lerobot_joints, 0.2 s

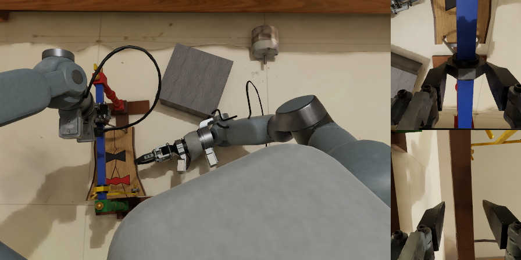R joints -35 74 -70 38 -68 17 67, 289 122 128, 9 100 3, 1 -3 100, 44. L joints -56 -66 122 -107 24 -28 28, 400 158 308, 1 0 -100, 33 94 1, 40. Camera 93 13 1203, 20 -9 -98, -41 -91 0
{"right_j1.pos": -34.8, "right_j2.pos": 74.5, "right_j3.pos": -69.8, "right_j4.pos": 37.5, "right_j5.pos": -67.6, "right_j6.pos": 17.2, "right_j7.pos": 67.0, "right_grip.pos": 43, "left_j1.pos": -55.7, "left_j2.pos": -66.1, "left_j3.pos": 122.1, "left_j4.pos": -106.5, "left_j5.pos": 23.6, "left_j6.pos": -28.3, "left_j7.pos": 27.6, "left_grip.pos": 39}

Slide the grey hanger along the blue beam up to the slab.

{"right_j1.pos": -34.9, "right_j2.pos": 73.6, "right_j3.pos": -70.2, "right_j4.pos": 38.1, "right_j5.pos": -68.1, "right_j6.pos": 16.9, "right_j7.pos": 67.6, "right_grip.pos": 44, "left_j1.pos": -55.7, "left_j2.pos": -66.1, "left_j3.pos": 122.1, "left_j4.pos": -106.5, "left_j5.pos": 23.6, "left_j6.pos": -28.3, "left_j7.pos": 27.6, "left_grip.pos": 0}
